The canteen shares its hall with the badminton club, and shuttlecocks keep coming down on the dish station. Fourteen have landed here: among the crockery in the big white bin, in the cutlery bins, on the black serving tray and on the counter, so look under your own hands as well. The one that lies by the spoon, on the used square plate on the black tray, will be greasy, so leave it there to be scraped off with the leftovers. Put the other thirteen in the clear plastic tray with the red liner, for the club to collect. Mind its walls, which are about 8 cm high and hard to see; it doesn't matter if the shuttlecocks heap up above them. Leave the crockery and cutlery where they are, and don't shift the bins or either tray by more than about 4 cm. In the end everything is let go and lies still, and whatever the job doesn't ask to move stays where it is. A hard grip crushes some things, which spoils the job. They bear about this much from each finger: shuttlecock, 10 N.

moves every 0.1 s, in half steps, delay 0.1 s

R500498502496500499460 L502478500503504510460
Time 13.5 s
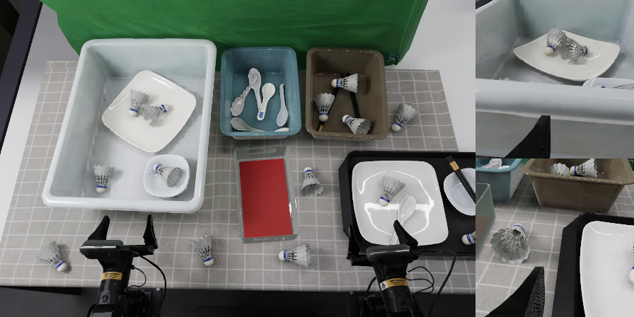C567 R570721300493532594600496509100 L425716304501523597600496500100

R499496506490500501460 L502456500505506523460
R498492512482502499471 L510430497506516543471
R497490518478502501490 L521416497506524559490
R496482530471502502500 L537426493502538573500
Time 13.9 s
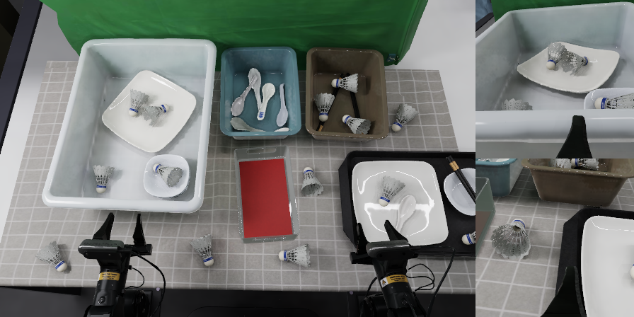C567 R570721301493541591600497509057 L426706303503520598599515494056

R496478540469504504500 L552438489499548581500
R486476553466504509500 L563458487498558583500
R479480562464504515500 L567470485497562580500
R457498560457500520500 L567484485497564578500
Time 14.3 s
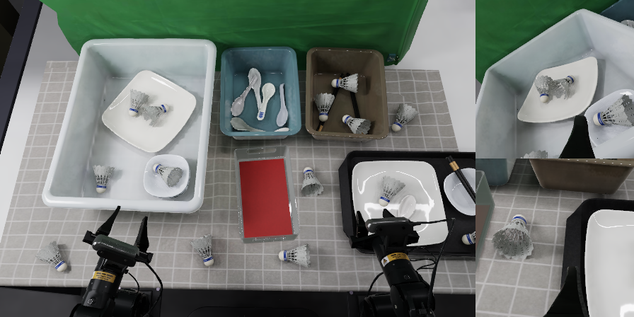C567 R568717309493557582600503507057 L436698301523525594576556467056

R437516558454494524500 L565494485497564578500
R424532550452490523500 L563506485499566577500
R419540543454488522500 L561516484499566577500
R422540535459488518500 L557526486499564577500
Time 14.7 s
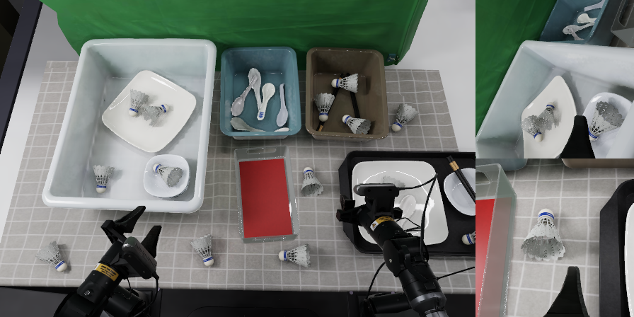C567 R557721318481575563598518508057 L447698298543540581528579446056

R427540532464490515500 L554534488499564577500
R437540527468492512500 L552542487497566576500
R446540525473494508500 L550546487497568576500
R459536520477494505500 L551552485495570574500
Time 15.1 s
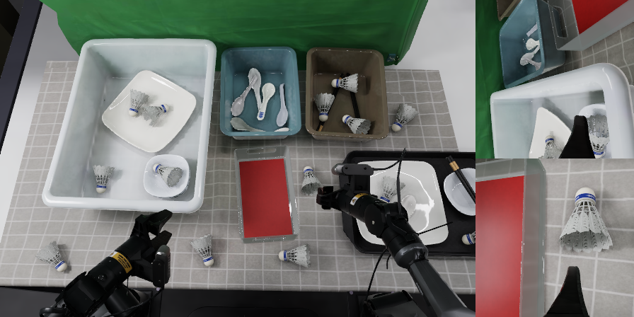C567 R546729323473585546596527508057 L455705296546561564471579445056

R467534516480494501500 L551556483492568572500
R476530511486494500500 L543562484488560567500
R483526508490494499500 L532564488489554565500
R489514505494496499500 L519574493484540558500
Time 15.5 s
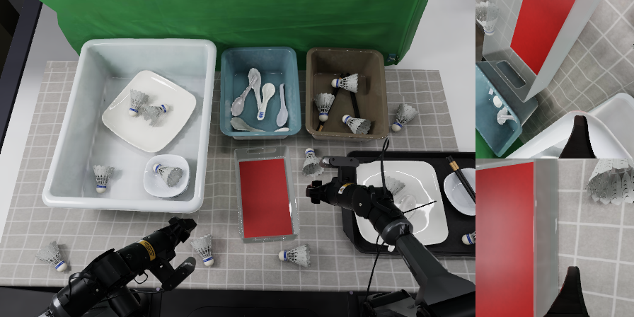C567 R542734325471588537596528507057 L462715293537581544427555460056

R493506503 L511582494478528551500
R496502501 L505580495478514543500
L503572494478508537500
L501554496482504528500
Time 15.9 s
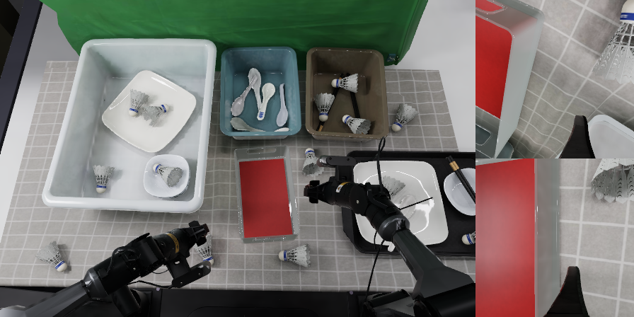C567 R542734326471589536596528507057 L464727293521592532412532465056

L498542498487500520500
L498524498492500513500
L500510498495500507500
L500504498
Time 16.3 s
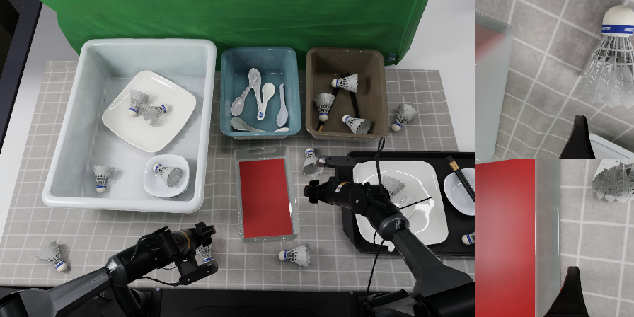C567 R542735326471589536596528507057 L463733292511596525409520464056

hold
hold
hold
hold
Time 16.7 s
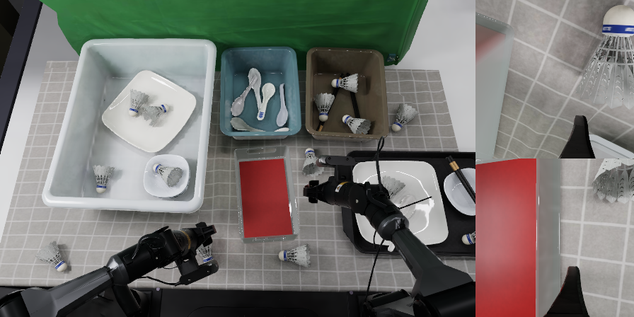C567 R541735326471589536596528508057 L464733293511596525409520464056

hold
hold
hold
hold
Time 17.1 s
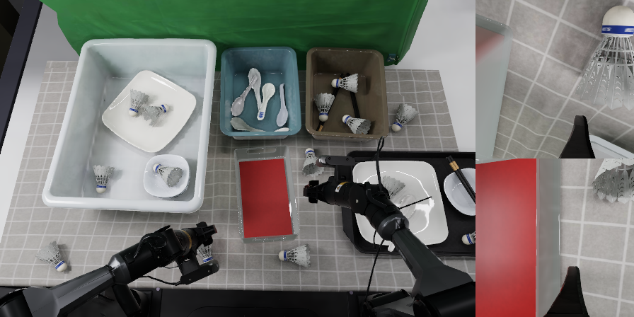C567 R541735326471589536596528508057 L464734293510597524409518464056

hold
R502494514500502498500 L503516507497500504522
R502490527503502496500 L504532515493498509522
R506484543503504494500 L505548523490498513511
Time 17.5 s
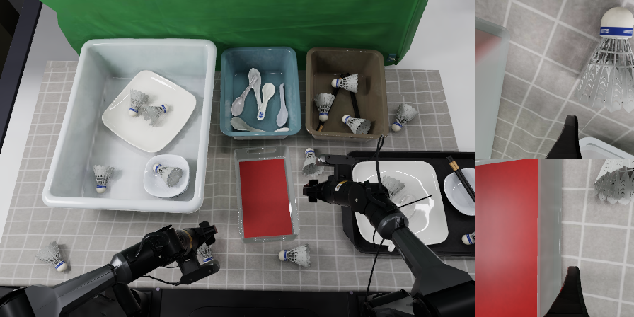C567 R541734328471589536596528508057 L463736293506598521408514463077

R509482552503504490500 L508556527490500511500
R510484554504504488500 L507554521490500511500
R513488552502504488500 L506550515488500512500
R510504540498504488500 L505540511490500511500
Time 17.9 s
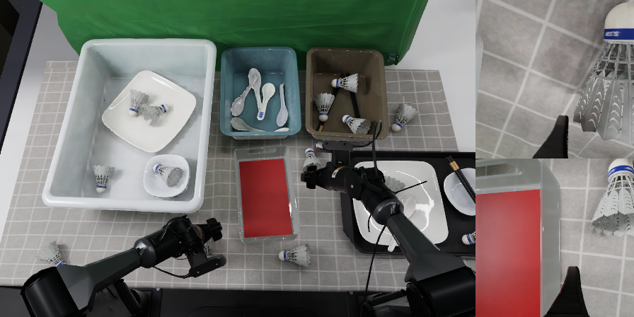C567 R541731337476589538597524507057 L464745295496599514408502462078

R508516529495504489500 L503532508493500507500
R506522517493502493500 L503518507
R505522509495502495500 L501508504
R503514505 L503502505
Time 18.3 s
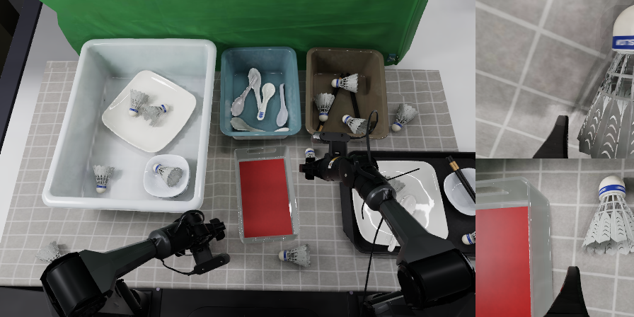C567 R542734340480591535598520504057 L464749296492599510407496462078

R504506503 L503500505
R504500503 L503502505500498498480
R504498503 L503502505500498498480
R504498503 L501502504500498498490
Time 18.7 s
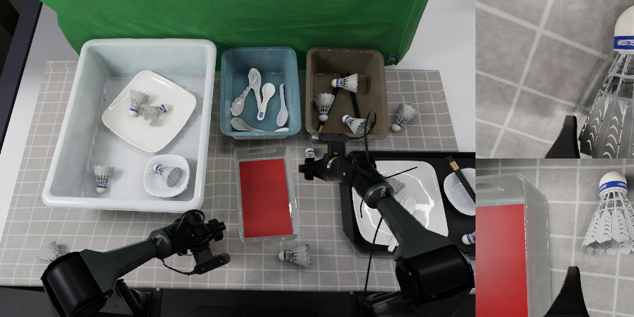C567 R542735340480592534598520504057 L464749296492599510407496462064

R504498503 L501500504
R506498503 L503482505508500489500
R504498503 L504464503513500482500
R502498502 L506430501523500469500
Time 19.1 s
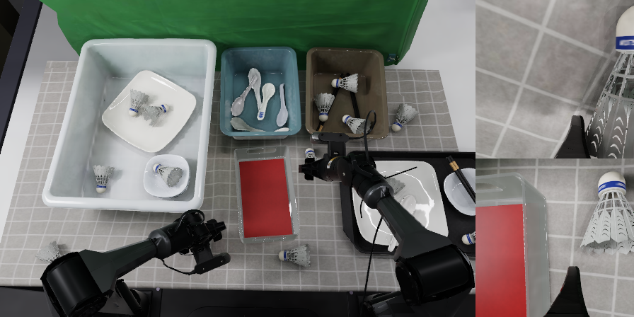C567 R542735340480592534598519504057 L464747296495599513407500462060

L504406499530502460500
L505388497533500454500
L505380493533498450500
L505396493524498459500
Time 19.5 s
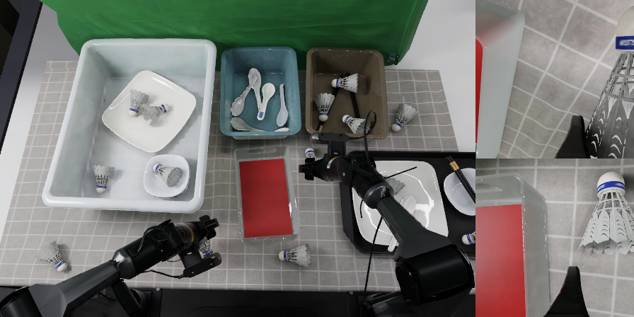C567 R542735340481592534598519504057 L466729297519593532411530465060

L505416493517498468500
L503450494509500481500
L502474498506500489500
L502488498503500494500
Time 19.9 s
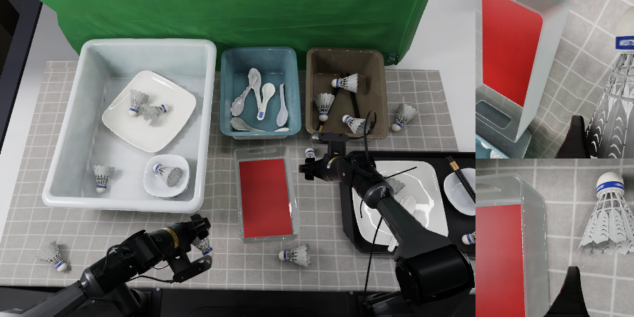C567 R542735340481592534598519504057 L466720296529588538416542467060

L502492498
L502492500
L500492500
L500492500
L500492500
L500492500
L500492500
L502494500
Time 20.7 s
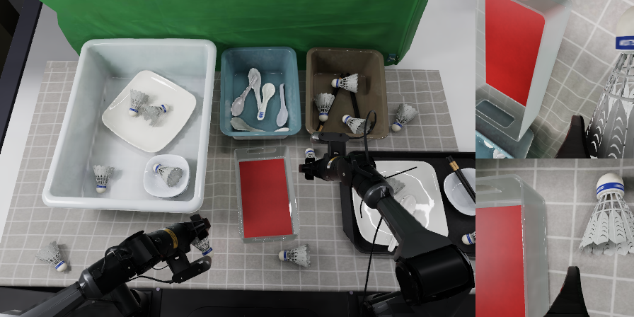C567 R542735340481592535598519504057 L466719296530587538416543468060

hold
hold
hold
R502520512496502499521 L508476503505502493500
R503542525492504497521 L515456506510506489500
